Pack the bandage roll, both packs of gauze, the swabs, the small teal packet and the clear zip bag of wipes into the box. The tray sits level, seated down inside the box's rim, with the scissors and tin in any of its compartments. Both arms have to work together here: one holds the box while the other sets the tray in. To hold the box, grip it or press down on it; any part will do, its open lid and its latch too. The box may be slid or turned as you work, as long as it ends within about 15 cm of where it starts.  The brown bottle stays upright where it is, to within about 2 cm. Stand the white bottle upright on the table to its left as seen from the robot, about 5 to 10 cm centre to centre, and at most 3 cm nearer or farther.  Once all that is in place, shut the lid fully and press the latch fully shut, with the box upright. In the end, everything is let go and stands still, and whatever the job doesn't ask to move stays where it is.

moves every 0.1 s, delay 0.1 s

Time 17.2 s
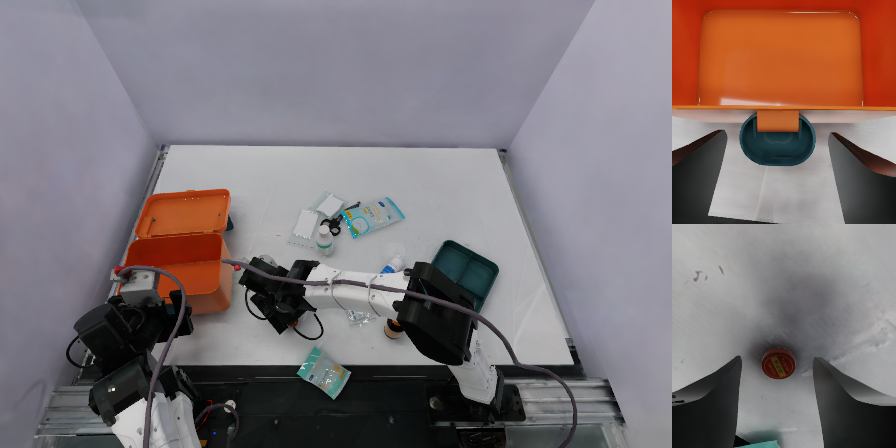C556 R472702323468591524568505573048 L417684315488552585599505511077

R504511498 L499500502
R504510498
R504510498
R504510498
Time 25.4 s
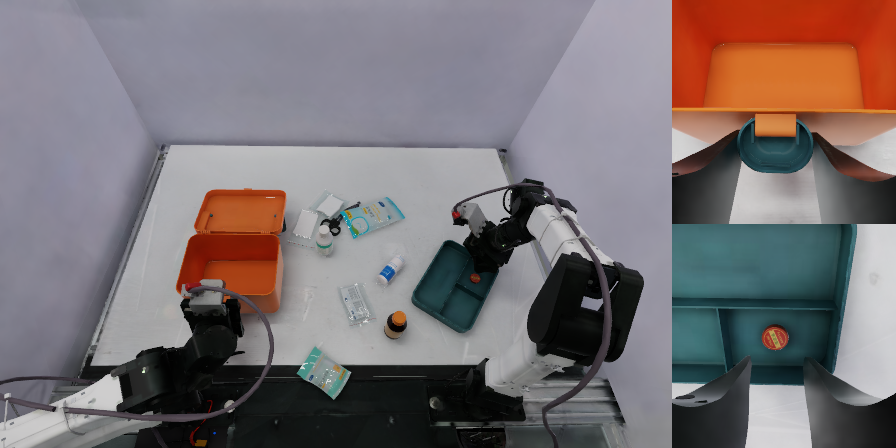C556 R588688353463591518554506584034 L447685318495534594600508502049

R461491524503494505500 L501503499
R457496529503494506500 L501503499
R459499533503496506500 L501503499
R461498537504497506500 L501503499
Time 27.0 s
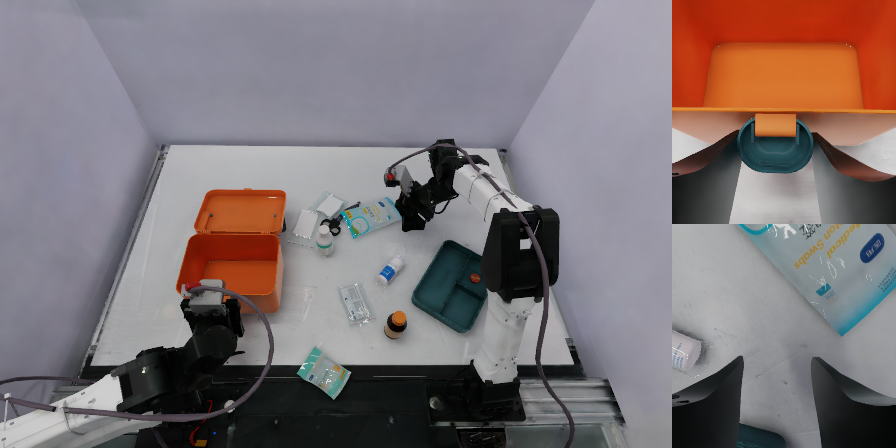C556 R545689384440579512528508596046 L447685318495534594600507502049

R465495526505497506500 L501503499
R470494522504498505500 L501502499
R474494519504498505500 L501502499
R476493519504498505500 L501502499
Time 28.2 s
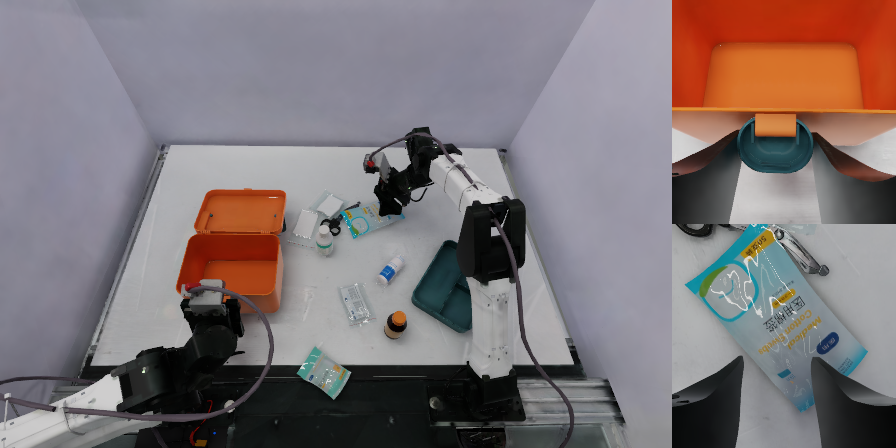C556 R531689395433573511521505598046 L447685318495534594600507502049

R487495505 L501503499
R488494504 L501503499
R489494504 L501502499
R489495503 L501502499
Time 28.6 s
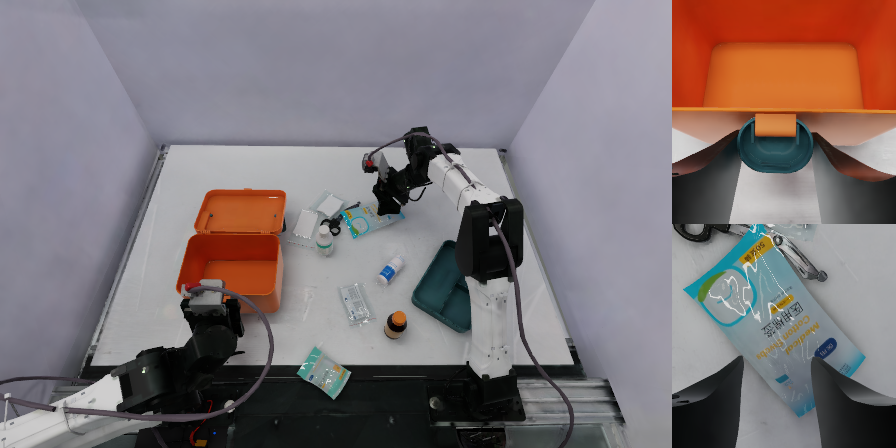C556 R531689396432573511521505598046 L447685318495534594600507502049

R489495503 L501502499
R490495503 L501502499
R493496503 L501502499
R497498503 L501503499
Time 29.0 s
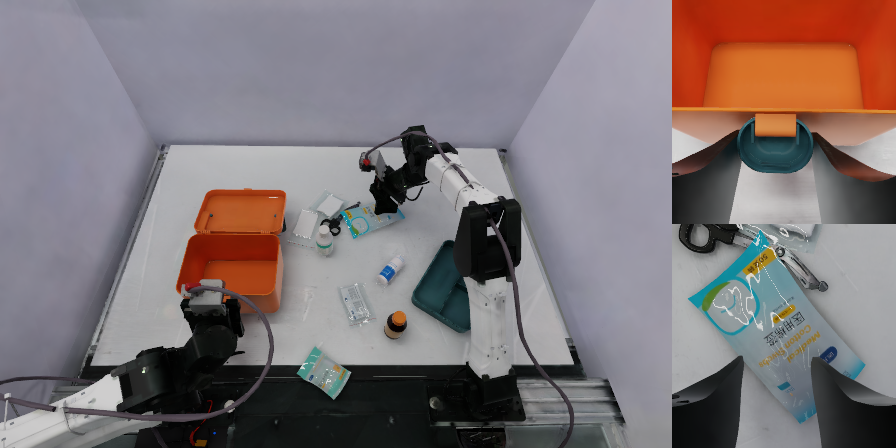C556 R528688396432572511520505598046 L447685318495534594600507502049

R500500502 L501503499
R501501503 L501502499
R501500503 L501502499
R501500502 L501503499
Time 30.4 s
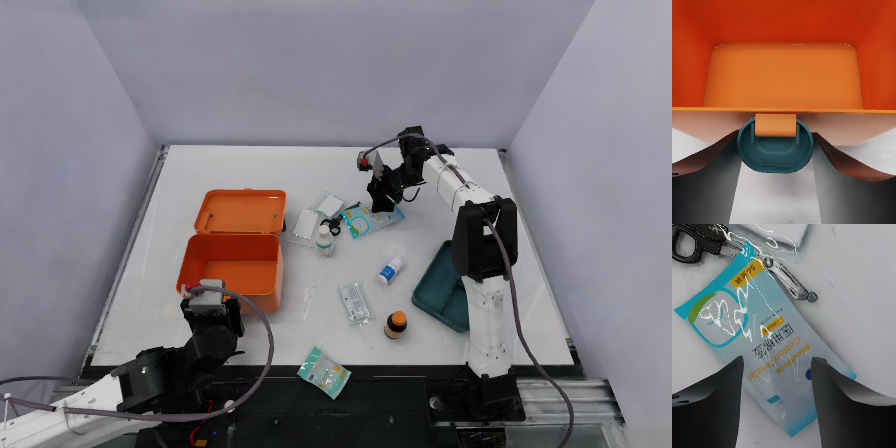C556 R527691399431571513521502598046 L447685318495534594600507503049

R496524496 L501503499
R498522496 L501502499
R499522496 L501503499
R499524494497500499500 L501502499
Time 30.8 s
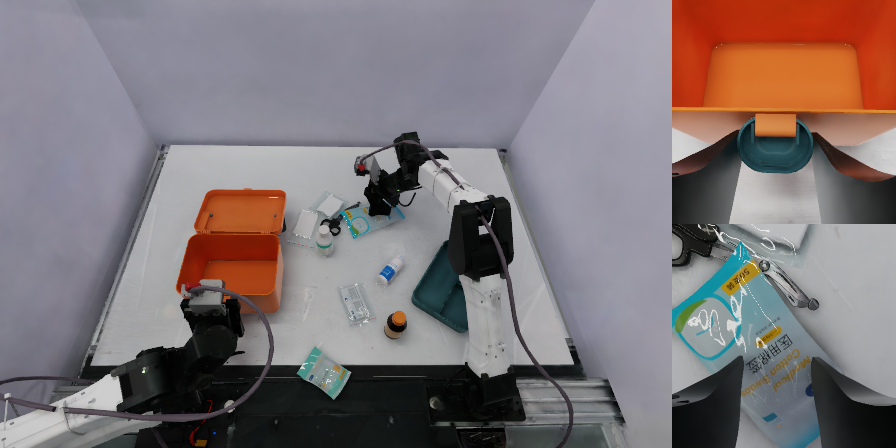C556 R525696399431571513520502598046 L447685318495534594600507503049

R500526494497500498500 L501502499
R500522493497500498500 L501502499
R500518493497500498500 L501503499
R500517492497500498500 L501502499
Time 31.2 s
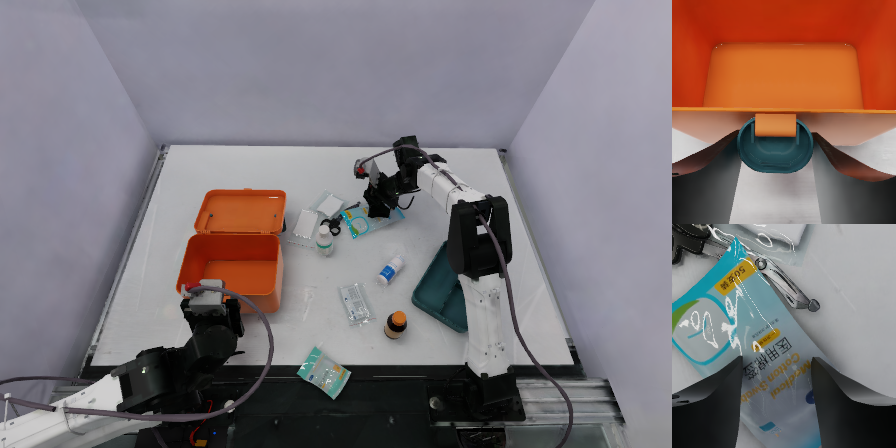C556 R525698400430570513520502598046 L447685318495534594600507503049

R501517492496500498500 L501502499
R502517485496507498500 L501502499
R504517479496513498500 L501502499
R505515473496519498500 L501502499
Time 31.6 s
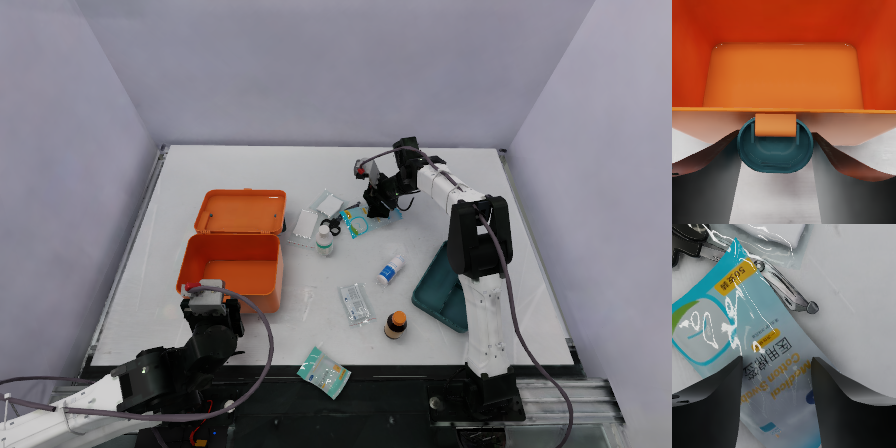C556 R525699400429569516522500598046 L447685318495534594600507503049

R507515470494523496500 L501503499
R509515469493526495500 L501502499
R511515470492528495500 L501502499
R513515470492529495500 L501502499
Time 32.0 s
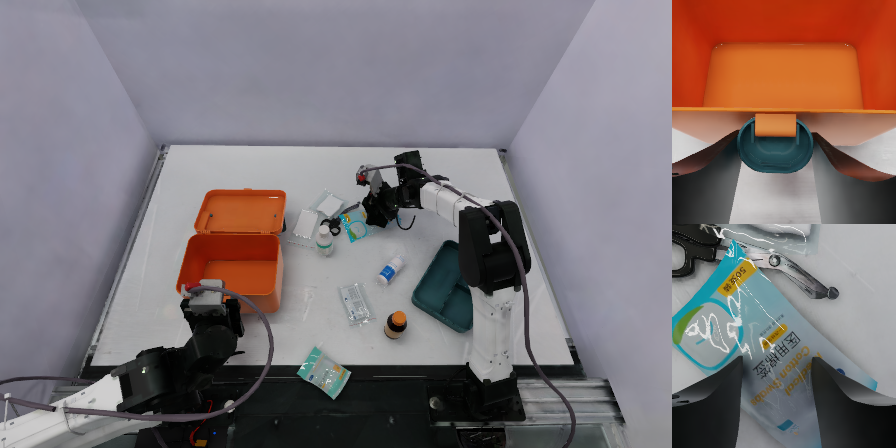C556 R525699394432567529539500592046 L447685318495534594600507503049

R514515470492530496500 L501502499
R514514473492527496500 L501503499
R514515475492524496500 L501502499
R513515480492517496500 L501503499
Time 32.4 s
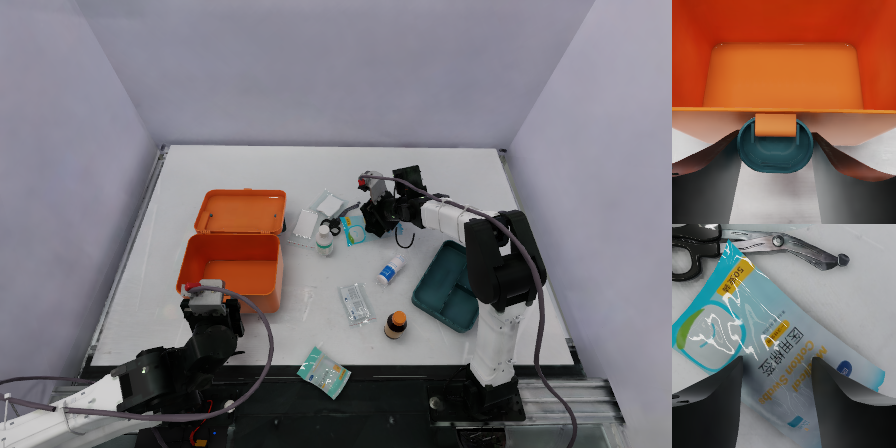C556 R526699389439567542558501582046 L447685318495534594600507503049

R512514483492512495500 L501502499
R512494484492509495500 L501502499
R512474484492507495500 L501502499
R512466484492506495500 L501503499
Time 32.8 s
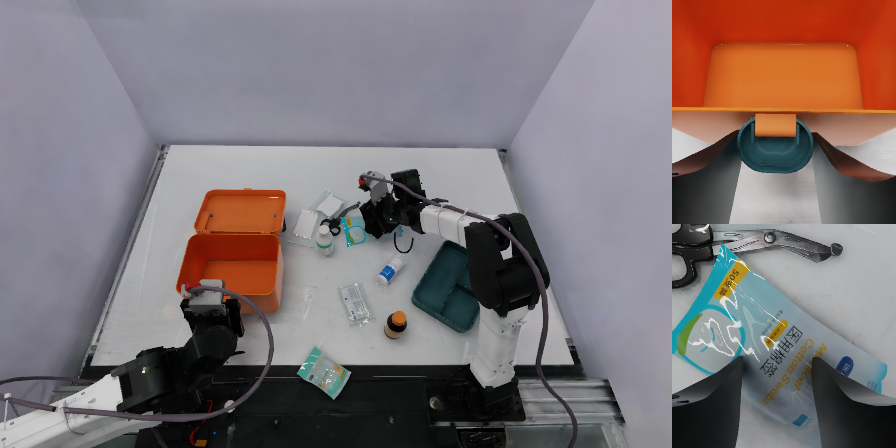C556 R526699388443568546565503576046 L447685318495534594600507503049

R509459489495504496500 L501503499
R506463497500503497500 L501503499
R505471499502503498500 L501503499
R505479500503503498500 L501502499
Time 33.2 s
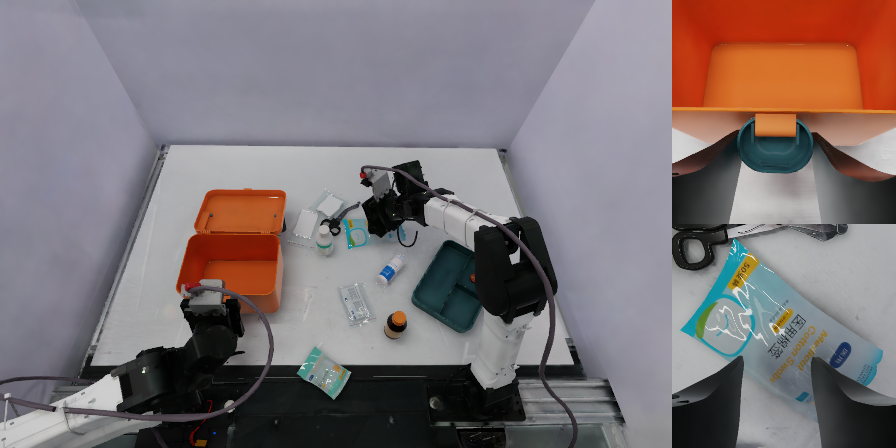C556 R528693385445573542566507575046 L447685318495534594600507503049

R504482502503503498500 L501502499
R503482502505496496540 L501503499
R503482502507489494540 L501502499
R501483502510482492528 L501503499
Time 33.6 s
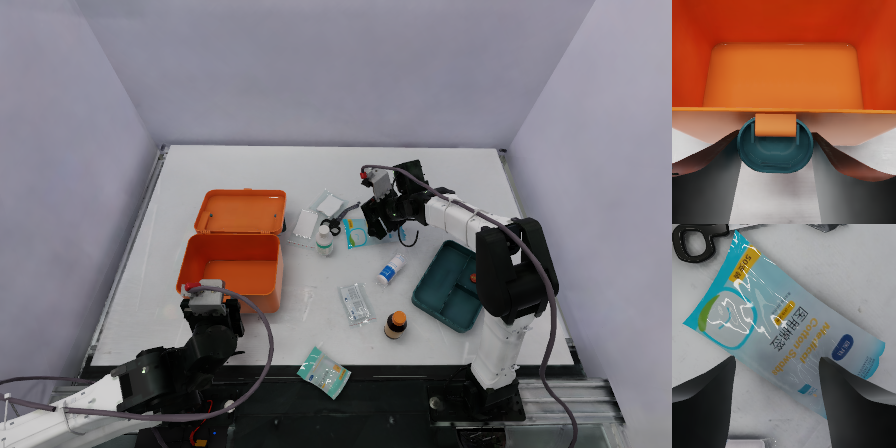C556 R528693384447574540566507575071 L447685318495534594600507503049

R500484501511476490500 L501502499
R499487499511472489500 L501502499
R498488498511470489500 L501503499
R497491498510469489500 L501502499
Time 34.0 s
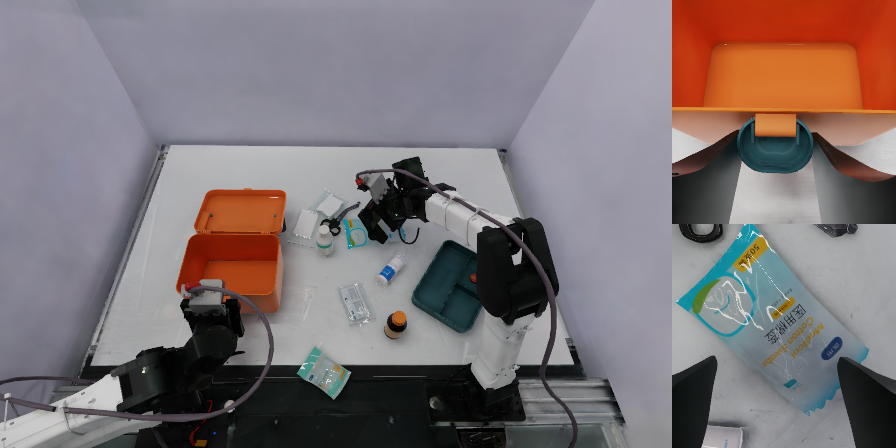C556 R529692383446576536551496586085 L447685318495534594600507503049

R497494496509469489500 L501502499
R496496496509469489500 L501503499
R496500495508469489500 L501503499
R497503494505475491500 L501502499
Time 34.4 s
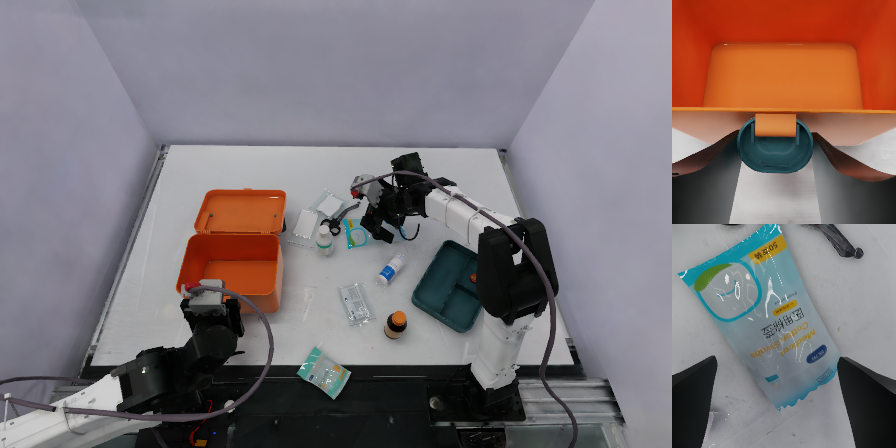C556 R528690381445579529527484595085 L447685318495534594600507503049

R497504495503480493500 L501502499
R498504497501487496500 L501502499
R498503498501491498500 L501503499
R497502499500494499500 L501502499
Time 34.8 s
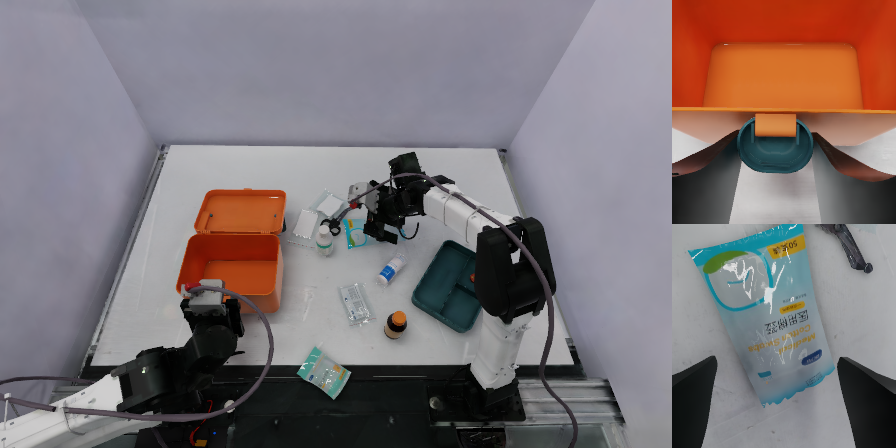C556 R528691380447581523510479597085 L447685318495534594600507503049

R497502499500496500500 L501502499
R497502498499496500500 L501502499
R497501499 L501503499
R498501499 L501502499
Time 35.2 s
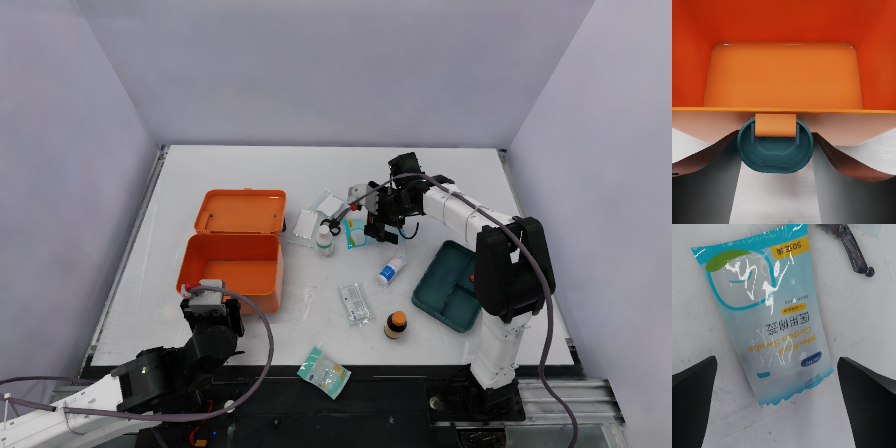C556 R528691379446582522507479597085 L447685318495534594600507503049

L501502499
L501502499
L501503499
L501503499
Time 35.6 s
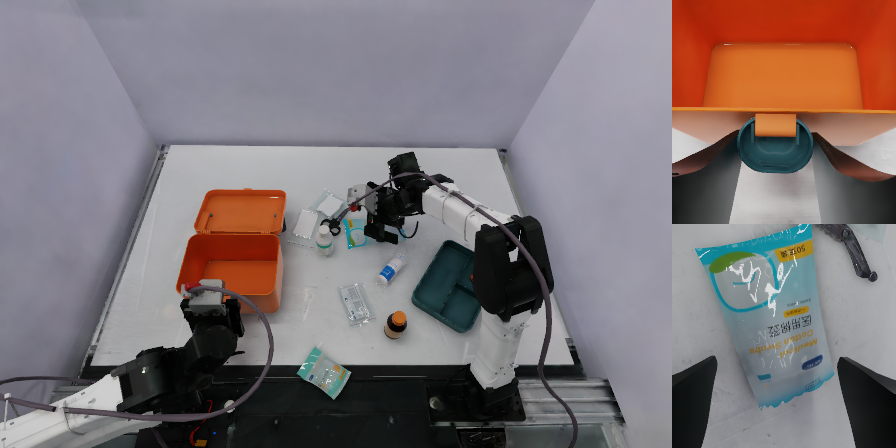C556 R528691379446582520505479598085 L447685318495534594600507503049

L501502499
R498503501500494503500 L501502499
R497506502500488507500 L501503499
R496510503500481510500 L501502499
R497513504500478512500 L501502499
R500513504500479512500 L501503499
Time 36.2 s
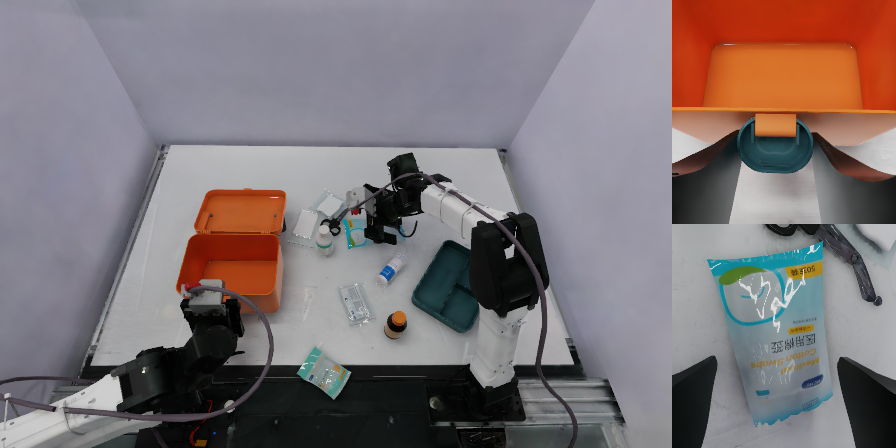C556 R525693379439578513494480598085 L447685318495534594600507503049

R499512502500481511500 L501503499
R498511499500486509500 L501502499
R499509498500491506500 L501503499
R501506497500495504500 L501502499
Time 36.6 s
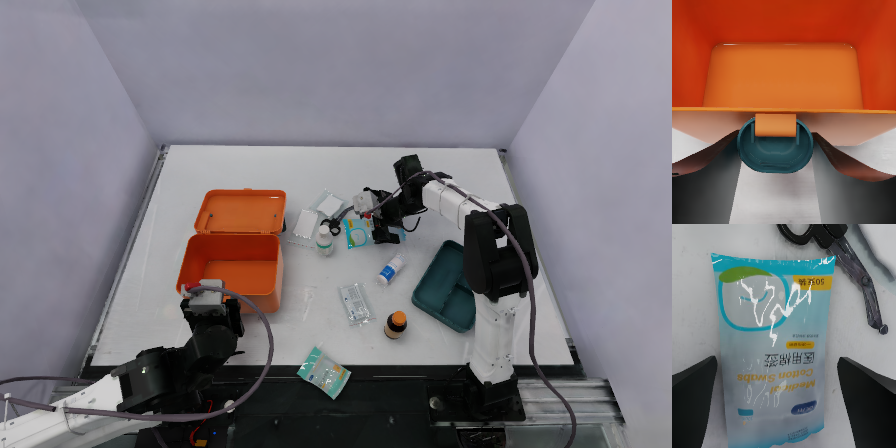C556 R525698380431573501479479596085 L447685318495534594600507503049

R504506499500498503500 L501502499
R505508499 L501502499
R506511499 L501503499
R506511499 L501502499
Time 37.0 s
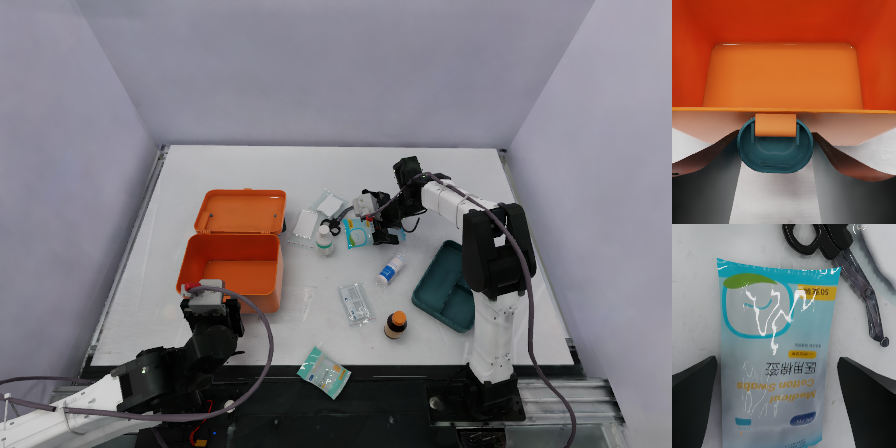C556 R525698379430571499476477594085 L447685318495534594600507503049

R507513498 L501502499
R507515497 L501502499
R507514496 L501503499
R508514496497502500500 L501502499
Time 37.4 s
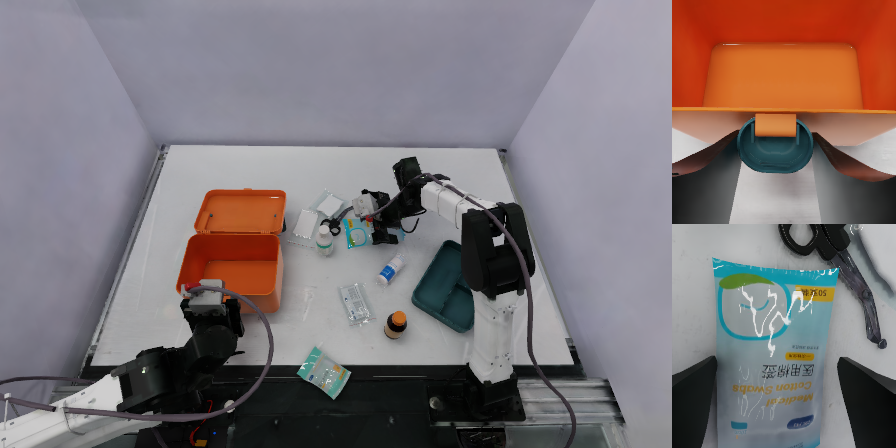C556 R524699380429571500476476594085 L447685318495534594600507503049

R508513496497502500500 L501502499
R509513496497502500500 L501502499
R508513496497502500500 L501502499
R509513495497502500500 L501503499
R508513495497502499500 L501503499
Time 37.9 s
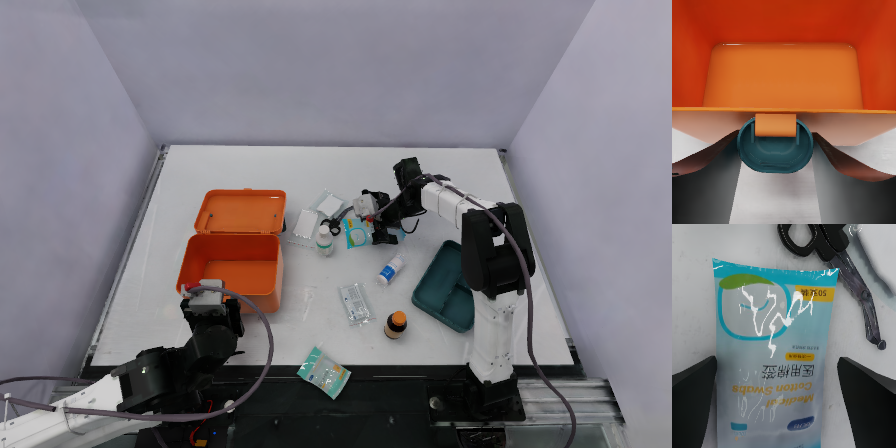C556 R524699380428570500476476594085 L447685318495534594600507503049

R508512496497502497500 L501503499
R508513495497502496500 L501503499
R508513496497501496500 L501502499
R507509499497501496500 L501502499
R507505502497501496500 L501503499
R506505504494501495500 L501502499
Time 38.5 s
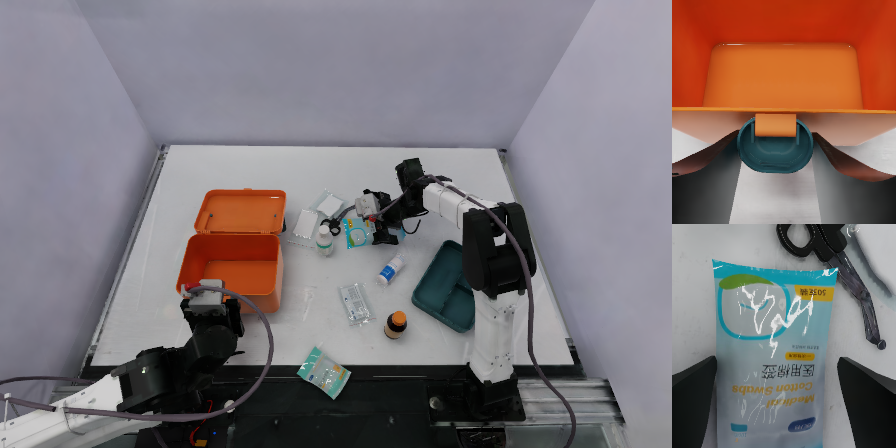C556 R524699380427568500477476594085 L447685318495534594600507503049

R506505505491501494500 L501502499
R506507505485501494500 L501502499
R507509502480501493500 L501502499
R508509498481501493500 L501502499
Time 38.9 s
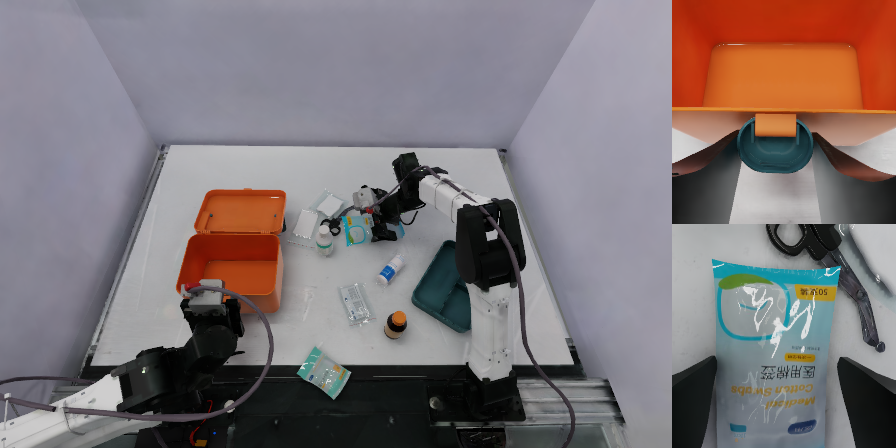C556 R524699384428569494477484596085 L447685318495534594600507503049

R509509492482501493500 L501502499
R510508489484501494500 L501503499
R510507489487501494500 L501502499
R510505489490501495500 L501502499
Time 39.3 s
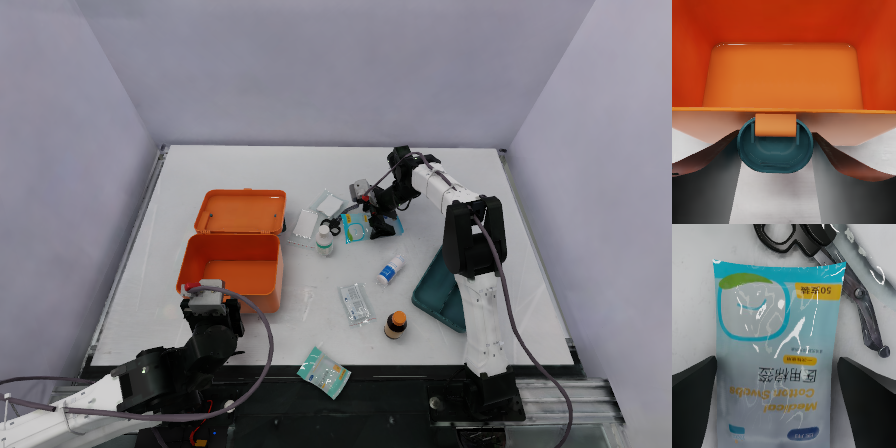C556 R523701386430570486476496597085 L447685318495534594600507503049

R510504489493501496500 L501503499
R509504491495500496500 L501502499
R508504493496500496500 L501502499
R508503493496500496500 L501502499
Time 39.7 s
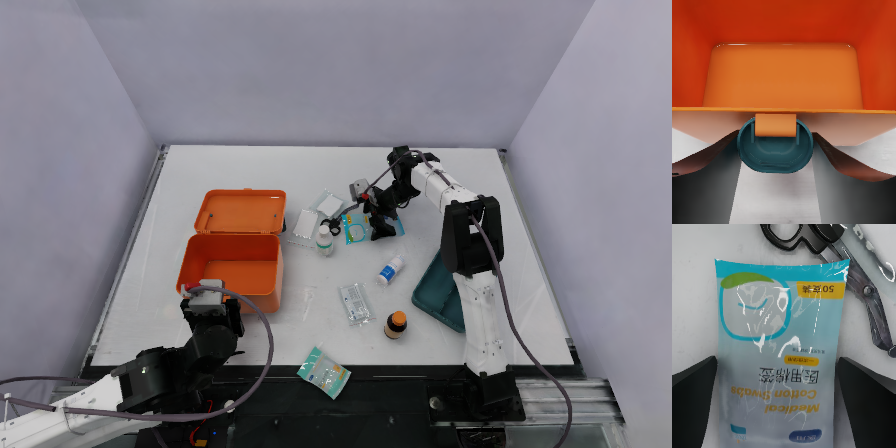C556 R523701385431570483477500597085 L447685318495534594600507503049

R507503495497500496460 L501502499
R506502497498500497460 L501502499
R505502500500500497460 L501502499
R506509497499500496460 L501502499
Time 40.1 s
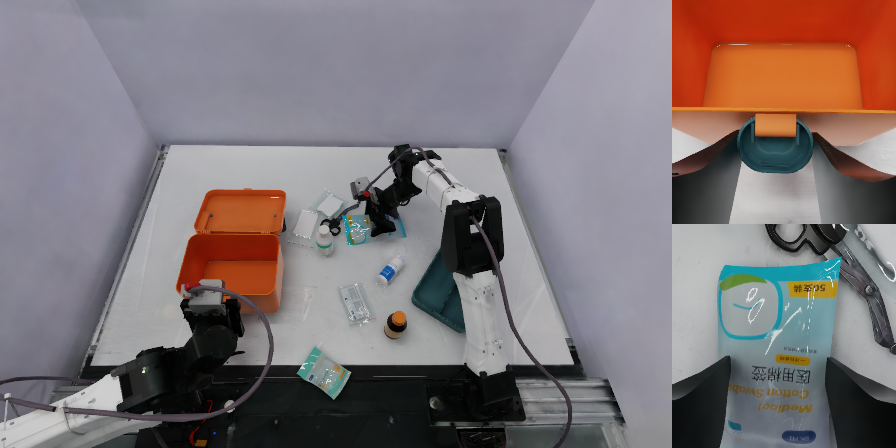C556 R524698385430569482477501597058 L447685318495534594600507503049

R506516494498500494460 L501503499
R506521492497499493460 L501502499
R507523492497499493460 L501502499
R507523492497499493460 L501502499
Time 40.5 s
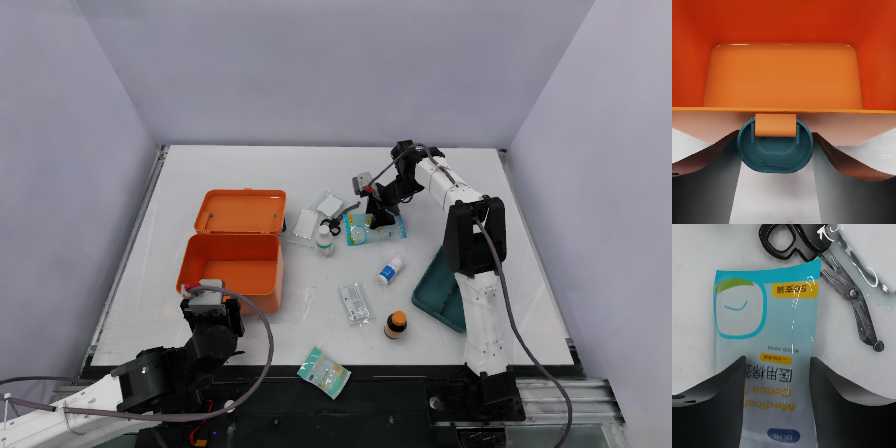C556 R524696386428567484478500597041 L447685318495534594600507503049

R507523492497499493460 L501503499
R507524492497499493462 L501502499
R506524492497499493462 L501502499
R506524492497499493462 L501502499
R506524492497499493490 L501503499
R506524492497499493490 L501502499
R506523492497499493490 L501502499
R506524492497499493490 L501502499
R506523492497499493490 L501502499
R506523492497499493514 L501503499
R506523492497499493512 L501502499
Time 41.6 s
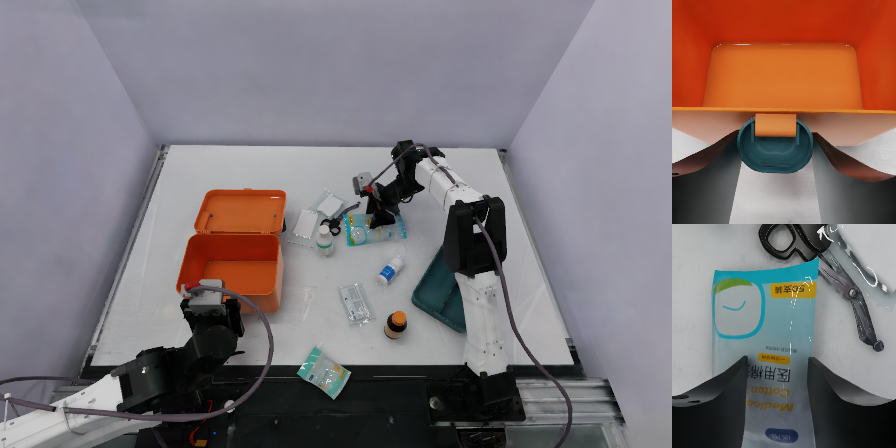C556 R524695386428567484478499597039 L447685318495534594600507503049

R506523492497499493512 L501503499
R502515494498499496500 L501502499
R500507497 L501502499
R499506497 L501502499
